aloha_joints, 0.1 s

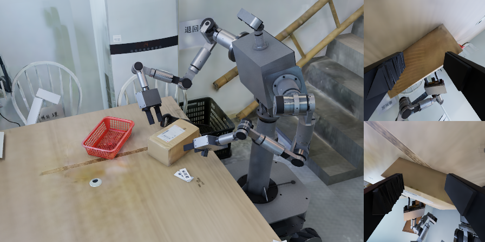R joints 160 -95 -42 -73 10 124 49, 435 -157 109, -11 60 -79, -76 -57 -33, 67. L joints 74 114 -68 -117 6 63 -128, 334 95 83, 54 -62 -57, 82 24 52, 66. Camera 883 1474 1259, -28 -78 -56, -94 34 0
[1.290, 1.988, -1.184, -2.050, 0.109, 1.094, -2.241, 0.91, 2.799, -1.664, -0.742, -1.277, 0.169, 2.157, 0.851, 0.94]

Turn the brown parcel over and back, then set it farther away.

[1.440, 1.981, -1.160, -1.994, 0.075, 0.786, -2.322, 0.91, 2.782, -1.668, -0.722, -1.227, 0.227, 2.121, 0.965, 0.94]
